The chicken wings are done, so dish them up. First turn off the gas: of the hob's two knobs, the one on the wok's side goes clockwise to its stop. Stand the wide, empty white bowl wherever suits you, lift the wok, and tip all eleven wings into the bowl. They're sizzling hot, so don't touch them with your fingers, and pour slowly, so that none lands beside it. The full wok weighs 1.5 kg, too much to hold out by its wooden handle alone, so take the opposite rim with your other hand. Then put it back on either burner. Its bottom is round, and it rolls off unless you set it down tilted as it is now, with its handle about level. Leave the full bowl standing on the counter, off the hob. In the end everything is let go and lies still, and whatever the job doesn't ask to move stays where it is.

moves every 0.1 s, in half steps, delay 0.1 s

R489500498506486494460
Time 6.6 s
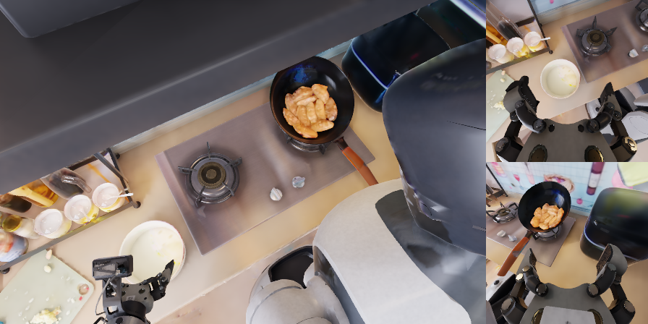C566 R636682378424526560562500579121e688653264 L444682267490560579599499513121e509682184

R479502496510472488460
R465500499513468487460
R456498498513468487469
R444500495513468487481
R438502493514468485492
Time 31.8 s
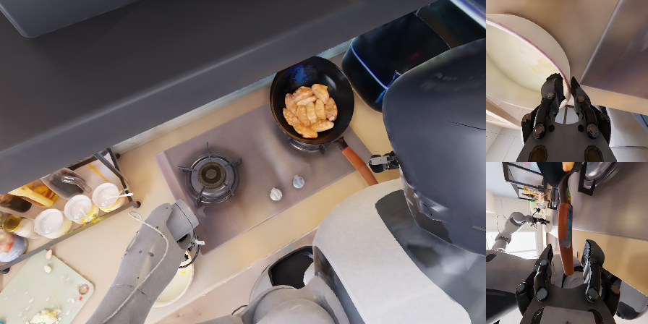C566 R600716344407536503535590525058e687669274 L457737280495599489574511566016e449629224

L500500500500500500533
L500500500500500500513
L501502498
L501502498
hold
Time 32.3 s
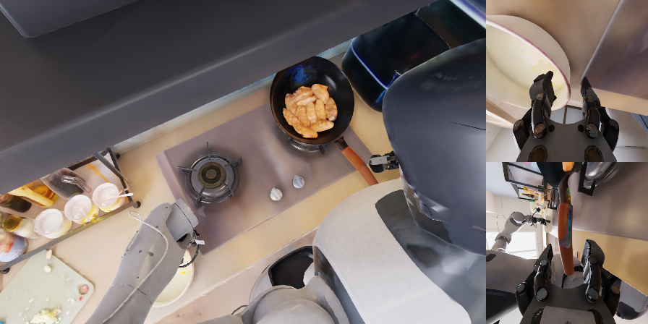C566 R600716344407536503535590525058e687669274 L457737280495599489574511567048e449629223

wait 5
L501488503
L501476503
L501468506
L501470506
L500470507
L500470507
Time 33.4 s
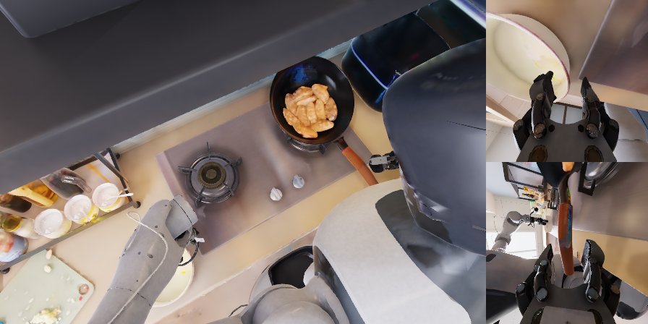C566 R600716344407536503535590525058e687669274 L458730281495599488574511567048e450628221

L502470508
L503472507
L504474512506508499500
L508476517512514496500
L507484514510512495500
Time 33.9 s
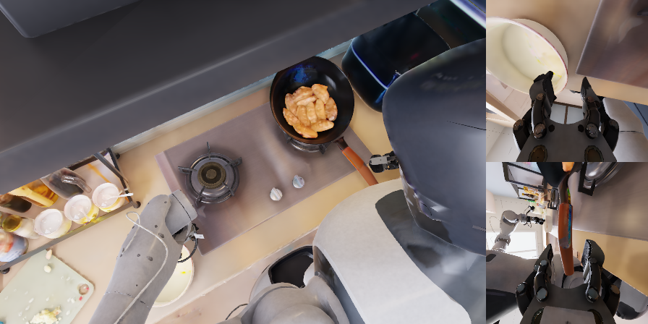C566 R600716344407536503535590525058e687669274 L459724284496600493577508563048e451627219

L504492505504504498500
hold
hold
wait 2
L494498506502502501500e499498504
L483494522502506504500e495490518
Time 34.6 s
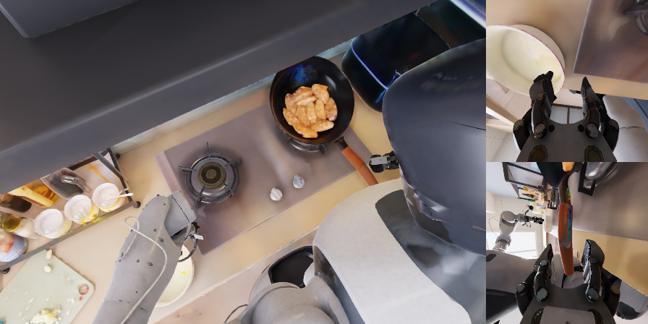C566 R600716344407536503535590525058e687669274 L459723285497600495579505561048e451626219

L466486549503512507500e492480542
L453478579506520509500e489470564
L450470606509524508500e491464583
L456460634512528510500e498462599
L472450661515534510500e505462613
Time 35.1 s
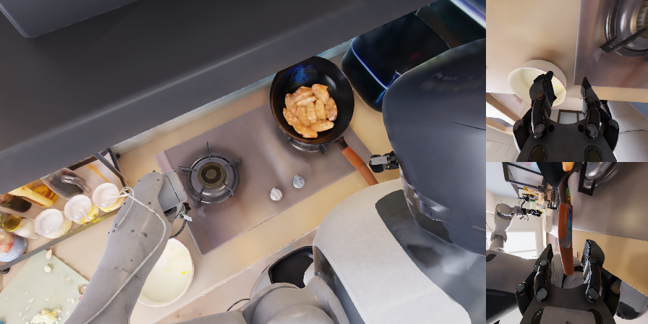C566 R600716344407536503535590525058e687669274 L449716307490599503588507546048e451620235

L500442684518540505500e516464625
L531436702522542503500e529470631
L567432708524544499500e543478633
L607432706525548495500e555484631
L638434695525548490500e566492626
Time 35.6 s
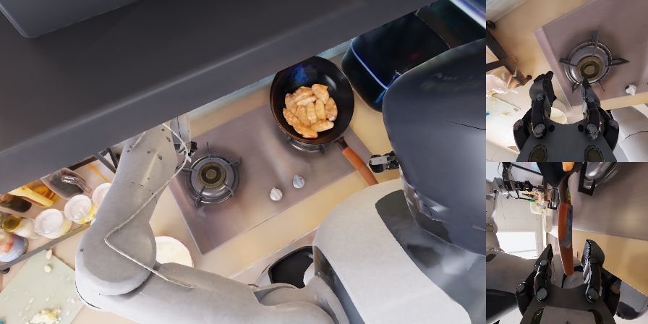C566 R600716344407536503535590525058e687669274 L461700357496597526600502509048e458613265

L665436676525546488500e573500615
L676440651524544485500e578506601
L681444622521542483500e578510586
L669452593516536482500e573512571
L646460569515530484500e562512555
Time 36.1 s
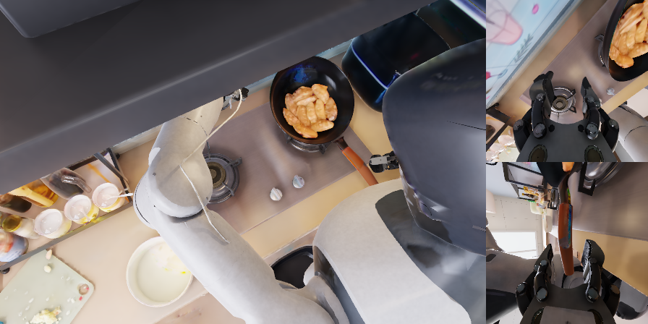C566 R600716344407536503535590525058e687669274 L504684392523588541594490469048e475613289

L609472545510522488500e547510538
L566484524504512493500e529508521
L527494510e512504510
L508500503
hold
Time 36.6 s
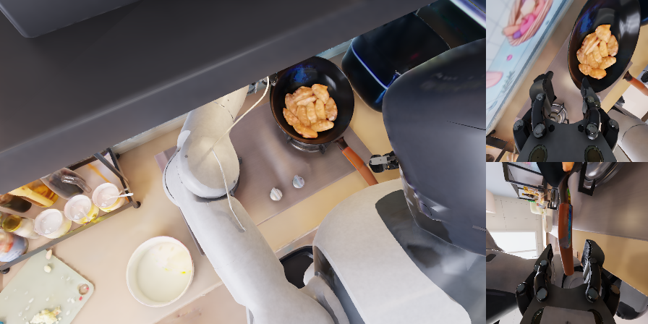C566 R600716344407536503535590525058e687669274 L519680398532585542590487459048e483615296

hold
hold
R496500499500500500512 L506510506
R488500500501500498512 L510520511501500498500
R484500499501500498507 L511526512
R482498498 L510528511
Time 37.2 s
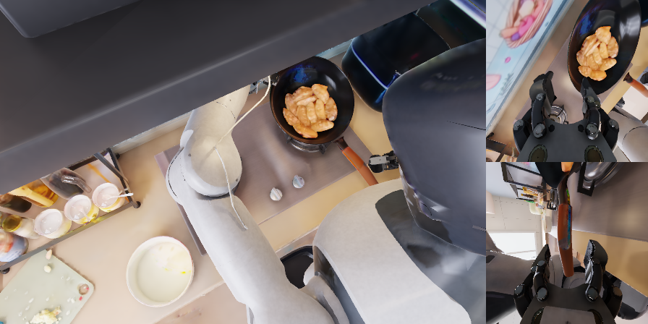C566 R599717345407537503536590525069e687670274 L521683400533584542590486459048e485617297

R482500498 L510526511
R482502498 L511526512
R484502499 L510526514503500499500
R484502499 L510526514
R484504499 L508526510e521508511
